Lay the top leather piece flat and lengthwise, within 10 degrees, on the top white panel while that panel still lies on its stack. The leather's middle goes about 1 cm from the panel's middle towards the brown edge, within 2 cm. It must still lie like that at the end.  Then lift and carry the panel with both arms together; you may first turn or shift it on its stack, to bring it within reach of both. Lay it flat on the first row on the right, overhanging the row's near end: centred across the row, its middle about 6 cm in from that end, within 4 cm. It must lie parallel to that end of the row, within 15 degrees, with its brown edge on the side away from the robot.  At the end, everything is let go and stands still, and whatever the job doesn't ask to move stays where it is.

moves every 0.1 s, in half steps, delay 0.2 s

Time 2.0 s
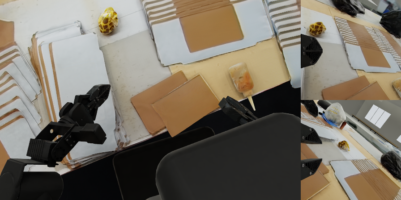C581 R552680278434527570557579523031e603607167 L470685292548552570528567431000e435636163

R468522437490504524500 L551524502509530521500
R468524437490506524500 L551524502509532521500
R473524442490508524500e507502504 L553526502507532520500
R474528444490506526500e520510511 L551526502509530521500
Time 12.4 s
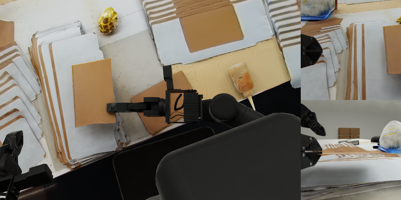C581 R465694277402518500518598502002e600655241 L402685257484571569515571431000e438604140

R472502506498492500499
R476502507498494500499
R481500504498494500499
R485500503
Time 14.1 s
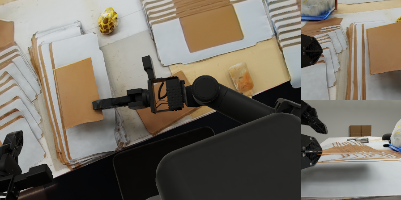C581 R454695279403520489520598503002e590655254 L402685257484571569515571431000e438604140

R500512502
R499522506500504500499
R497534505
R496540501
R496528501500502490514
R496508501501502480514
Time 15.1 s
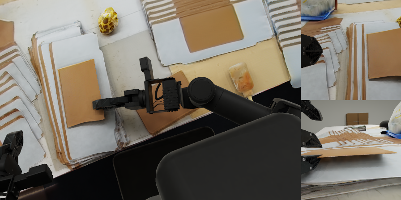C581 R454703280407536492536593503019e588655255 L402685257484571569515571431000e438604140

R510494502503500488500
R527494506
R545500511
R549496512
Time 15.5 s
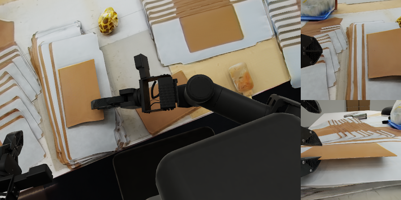C581 R456703280411545492545589504023e590654256 L402685257484571569515571431000e438604140

R543474510e541488508 L520500509
R537454509500498500500 L541500516
R545460519501494506500 L557506522
R558476532499490512500 L557516522
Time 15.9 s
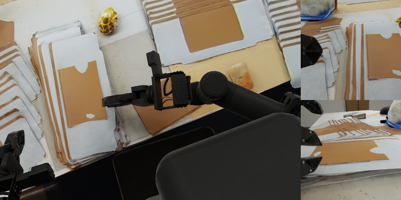C581 R464699282411545491545589504023e597653257 L404685258484571569515571431000e439605140

R563492540500492508500 L551518518
R560508541500492508507 L542532514
R556520534499490512507 L530546511
R555530536500492508505e505488522 L524548510
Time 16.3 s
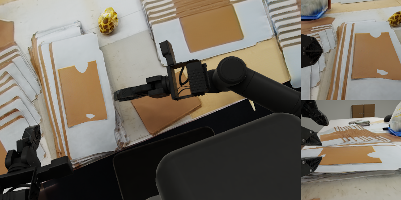C581 R474694286409538485537593506023e604649261 L414688262484571569515571431000e440609140

R532518522499496504500e500496510 L515528508
R507522512 L509522504
R497528503500498502500 L505524503
R497532497 L507524504
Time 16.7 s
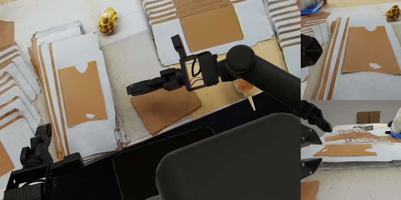C581 R482699291408532480532595507029e606646265 L418696263484571569516571431000e441613142

R498526500 L505520505
R496520499 L503516503
R498516500 L501512502
R498514500500498502500 L501510502
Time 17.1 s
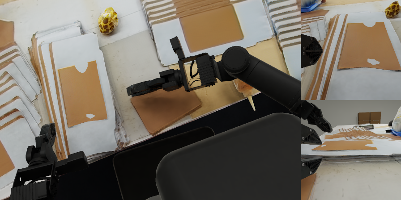C581 R482705291408532479531595507029e603647266 L420701264485571569516571431000e441616144

R498514500 L501510502
R498514500 L502510500
R497512497 L501508502
R499508498 L500506502
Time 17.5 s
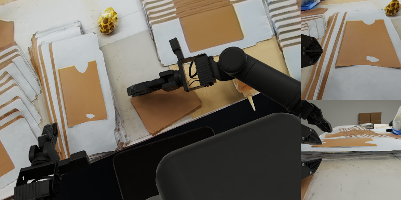C581 R482707291407531478530595507029e601647267 L421703264485571569515571431000e441617144

R498504500
hold
hold
hold
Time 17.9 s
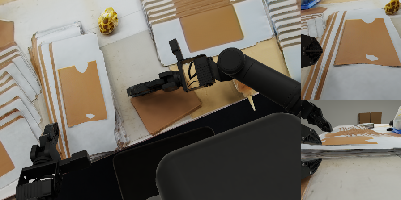C581 R481708291407531478530595506029e602647266 L421704264485571569516571431000e441618145

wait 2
R508488475502496500500
R517476453502494500500
R525472440500492500500
R526476444498492500500
R522478452498494500500
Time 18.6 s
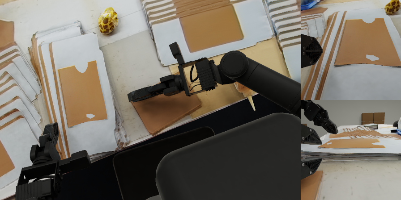C581 R483705285408531476530595508029e605647265 L421704264484571569515571431000e440618145

R517484465500496500500
R508504477
R503520486500498500500
R501522486
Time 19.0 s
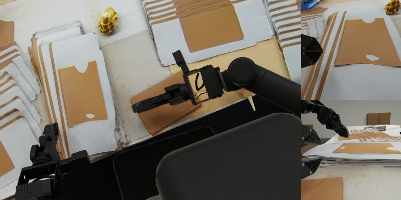C581 R487702276409531472529595509029e610646261 L421704264484571569515571431000e440618145

R499518487500498498500
R498514489
R500512490500498500500
R500512492
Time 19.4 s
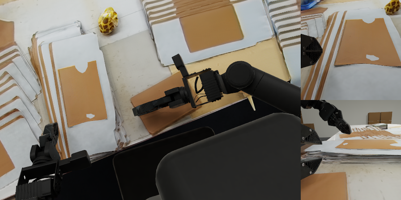C581 R487706274410531471530595510029e609647261 L421704264484571569515571431000e440618145

R500512492
R500510492
R499508494
R501504496
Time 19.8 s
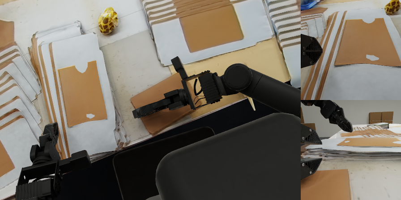C581 R487708273410531470529595510029e609647260 L421704264484571569515571431000e440618145

hold
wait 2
L500506498
L501510496
L501512496
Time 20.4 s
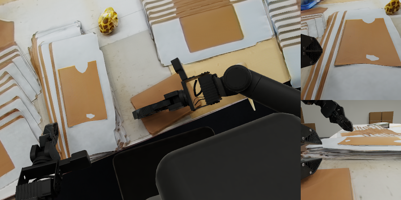C581 R487708272410531470529595510029e609647260 L421704264484571569515571431000e440618145

L500512498
L502512500
L502510500
L502510500
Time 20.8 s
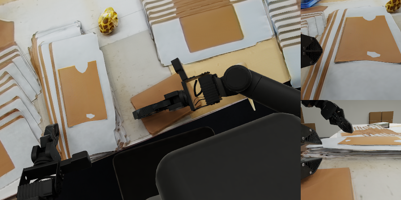C581 R487708272410531470530595510029e609647260 L420706264484571569515571431000e441619145

L502510500
L502508500
L502512499
L500500500
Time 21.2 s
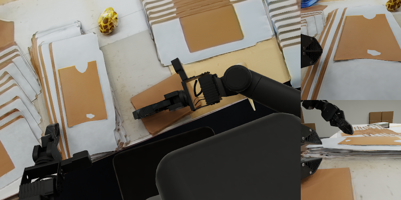C581 R487708272410531470530595510029e609647260 L420707264484570570515571432000e440620146

L500500500500500500500
hold
hold
L507502498
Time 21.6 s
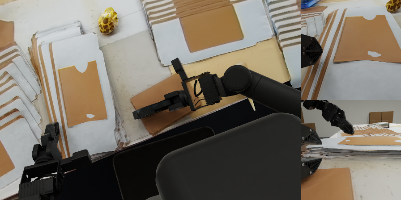C581 R487708272410531470530595510029e609647260 L420707265484570570515572432000e440620146

L511502496
L536502496500492500500
L557502493500484500500
L573504495501484496500
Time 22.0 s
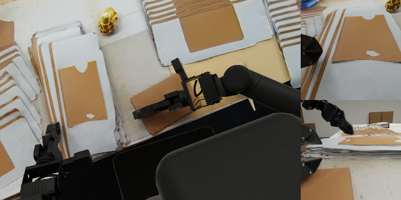C581 R487708272410531470530595510029e609647260 L421707265482569570515572432000e442621146

L565504495499486494500
L550502496499488496500
L521472499500494498500
L498442501
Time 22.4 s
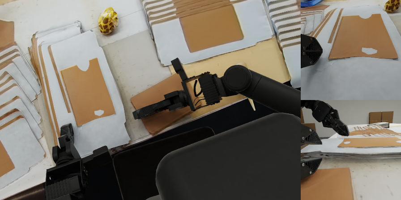C581 R487708272410531470530595510029e609647260 L433708263475570567522572434000e453624144

L489456502
L496486499
L499502496
L501502496
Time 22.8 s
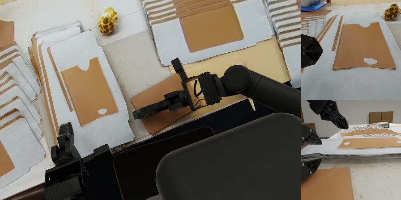C581 R487708272410531470529595510029e609647260 L433700264474569568523572435000e454623142

hold
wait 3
R487502501500496500500 L505492489508502500514
R475504502 L509486480516504500508
R458502496 L515486462520508501511
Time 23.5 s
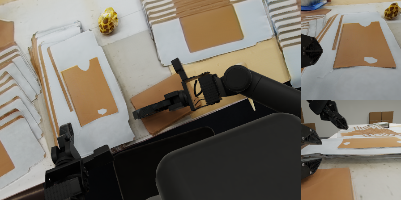C581 R486709272410531470530595510029e608648260 L433700264475568569523573436001e454621142

R454504485 L517486455524508502506
R451502480 L519488445524508502512
R451504482 L523488446524508502509
R472498489499498506492 L533492440522506501512
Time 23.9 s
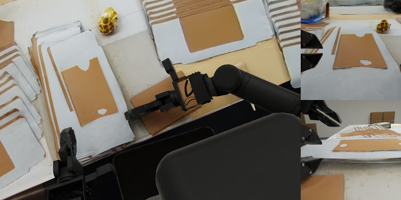C581 R478709271410531469529595510029e602650261 L437694257479552583518585451014e456610136

R493492494495498511492 L540492437523506499508
R502496500496500509494 L532500452515504499505
R502498499498500510486 L533504455510504500500
R502494499497500512487 L544496453515504499500
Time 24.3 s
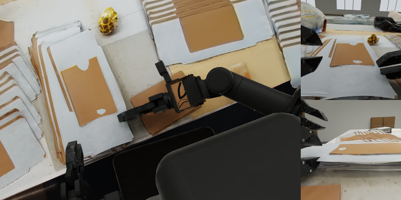C581 R474708269409525468524597509023e599651261 L443692248482539591516592464024e458603133

R502496499498498508490 L542502454511502498500
R502496499498498508487 L544504455508502500500
R502492500497500512490 L550502452510504500500
R500496498496500509500 L543506457506502499500
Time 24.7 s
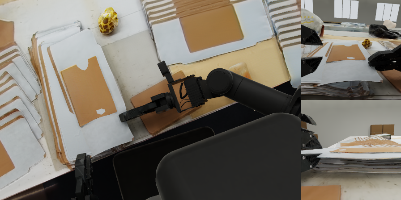C581 R475706270407517467516599507004e598651261 L451691239484528595514595474025e461600132

R506504483497502503500 L543504457506502499500
R508504465500504500500 L550500454511502498500e506498499
R509506461 L543506457507502498500e502500500
R510504449498508500499e527510439 L545508459506504499500
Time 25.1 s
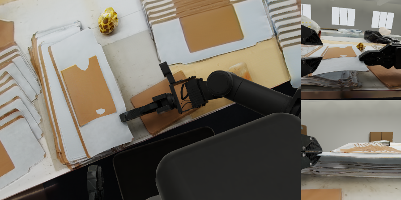C581 R475705267406512469511599505002e600651258 L461690229486522597514597480025e464599131

R511504435500514498499e536510416 L549506456510502500500
R509502434498514500499 L542508461508502500500
R505502435498516500499 L539520466512502501500e504536509
R500504438498520500499 L537528468514504501500e501552515
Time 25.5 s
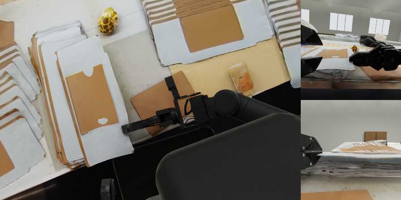C581 R477705259404512475511599505002e605652248 L469691222488517598514598485025e466601132

R499502434496518501499 L536534471513504499500
R500502457496508499499 L517518488508502500500
R497502468498508500499 L508522500506502499500
R493502476500510498499 L501526502508502500500
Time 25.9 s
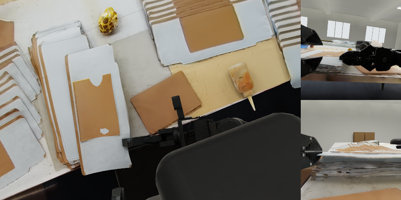C581 R477705248401512488511599503002e610652233 L476696215490508599513599493025e467609134

R492502471498510500499 L501528502506502501500
R493502476498508500499 L501524504506500501500e490534516
R497502479498506500499 L501518502e488530516
R496502483498506500499 L501516504504502499500
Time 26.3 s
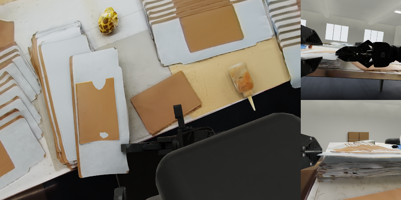C581 R476705245401512495512599503002e610651227 L476701215491504599512599497025e467615136

R495504485 L500512502
R495504485498504500499 L499512504504502501500
R497504485499504498499 L500512502
R497504485499504498499 L501512504504500499500
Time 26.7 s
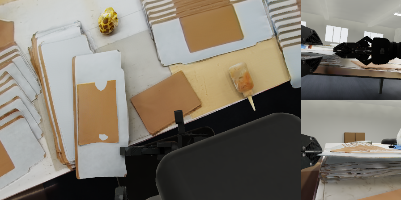C581 R475705243401512499512599502002e610651223 L476704215492502600512599499025e466619138

R498504489 L501506502
R500504492 L499502504
R499504494
R499504494
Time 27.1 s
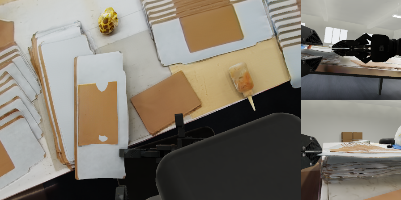C581 R475705242401512501512599501002e610651222 L477705215492501600512599500025e466621140

R499504494
R501502494
R501502494
R501502496
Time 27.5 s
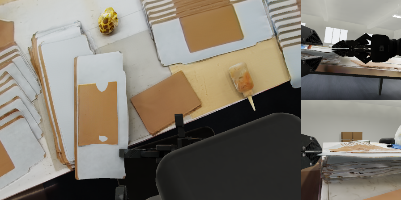C581 R474705242401512501512599501002e610651221 L476705215492500600513599500025e466621140

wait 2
L495500511500502500500
L490500524500504500500
L486500540
L489500547501504502500
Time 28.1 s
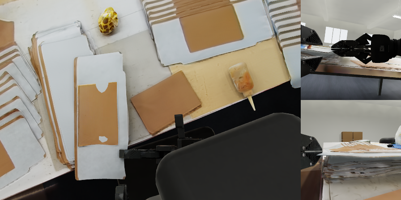C581 R474705241401512501512599501002e610651221 L476705217493501600513599500025e466622140

L492498552
L494498552
L496498532502500500475
L500498510500500500475
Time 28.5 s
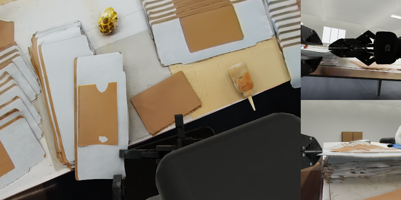C581 R475705241401512501512599501002e610651221 L474706227495500600513599500025e464623141

L500500500500500500483
hold
hold
hold
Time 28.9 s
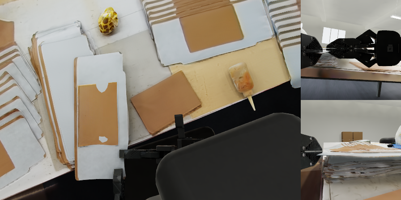C581 R475705241401512501512599501002e610651221 L474705228494500600512599501002e464623141

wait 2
R501474502 L502472500
R501446504 L501446502498502500499
R515434522500512502499 L511434521500512500499
R527432541501520502499 L519434542502520500499
R534458555500526500499 L524458555500526500499
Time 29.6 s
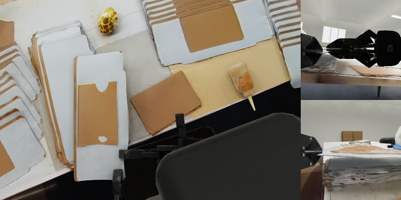C581 R476698243401513503513599500002e613649220 L475698230497501600513599499002e460619139

R537480560500528500499 L524480561500528500499e440508519
R540490565500530500499 L527490566502530500499
R541490569501530502499e504484458 L528492571502530500499
R528492548501520502499e498490467 L519492550502520500499
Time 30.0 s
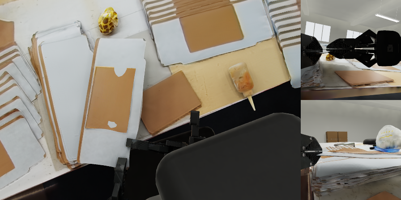C581 R483693253403514521514599497002e618644214 L480693241516502599513599496002e451617140

R527492550502520500499 L519492550502518500499
R535492560500526500499 L524492563502524500499
R530488556501522502499 L519490558504522501499
R530488554501522502499 L520488556504522501499
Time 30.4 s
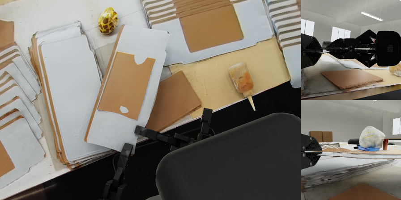C581 R490693263408515536514599494002e618642208 L485693252532503595513599493002e443621146

R537490562500526500499 L526490564502524500499
R536490558502524500499 L524490563502522500499
R536490558502524500499e483494469 L526490562502522500499
R541490561500528502499e478494464 L529490567502526500499
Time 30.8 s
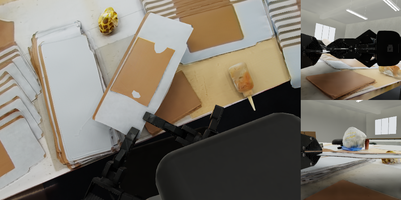C581 R496692272414515548513599492002e618640204 L489692261544503590512599491002e437627153

R539490559500526502499 L528488562502524500499
R540488557501526502499 L530488563502524500499
R543490560502526500499 L534490566502526500499
R542488557502526500499 L532488563502524500499
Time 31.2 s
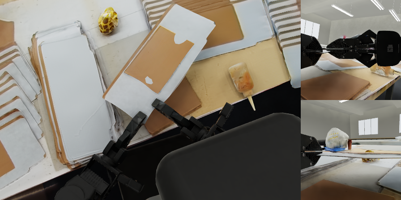C581 R504692283424515563511599489002e614639198 L496692274560504580510599488002e432634165

R542488555500524500499 L533488561502524500499
R548488557500526502499 L538488565502524500499
R546488556501524502499 L537488562502522500499
R547488554501524502499 L537488562502522500499
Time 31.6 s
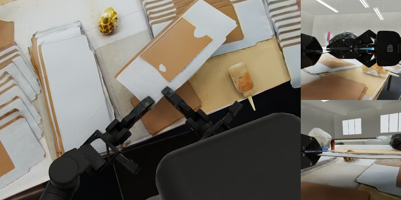C581 R513691294436516575508599486002e611639195 L503691286573505568507599486002e430642179

R549488555502526500499 L540488563502524500499
R545486552502524500499e494510509 L536486558502522500499
R546498550501522502499e498514518 L538498556502520500499
R547510552501522502499 L539510559502520500499
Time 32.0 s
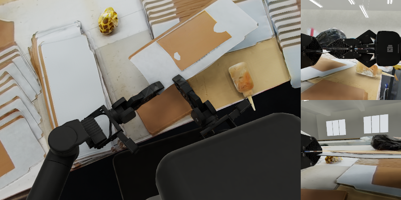C581 R521690303449516584505599484002e607640194 L511690296583505555504599484002e432647197

R544512548502522500499 L536510554502518500499
R541510545502520500499 L533508551502516500499
R538512540500518500499e498516526 L531510544500516500499
R535510535502516500499e507516532 L528508539500514500499
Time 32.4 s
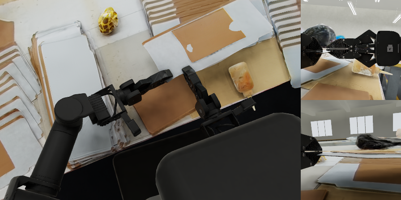C581 R528693310459516590503599483002e605643196 L517693305589506545502599483002e435650213

R528506529502512500499 L521504534502510500499
R518502521502506500499 L513500522
R514502518502506500499 L510502519502504500499
R515506516502506500499 L510506517500504500499
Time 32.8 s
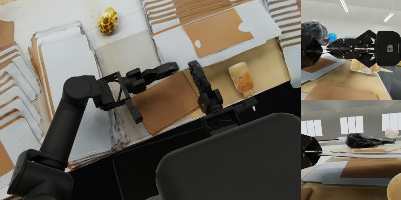C581 R534696315467516593501599483002e605645200 L522696311593506537500599483002e440649227

R515506516501506502499e512508526 L510504517500504502499
R513502513e516508528 L507502514
R511500513502504499499 L505500514502502500499
R512502511 L505502512
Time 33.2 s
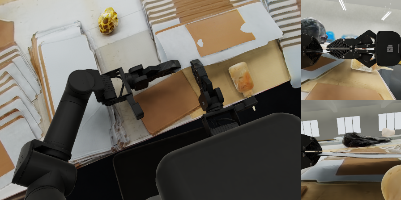C581 R536698317469516594499598482002e605646202 L524698313593508535499598482002e442648233

R512502511502506500499 L507502514502504500499
R511502513502506500499e506506520 L507502514e505488530
R510498511e510504519 L504498511
R504498507 L499496506
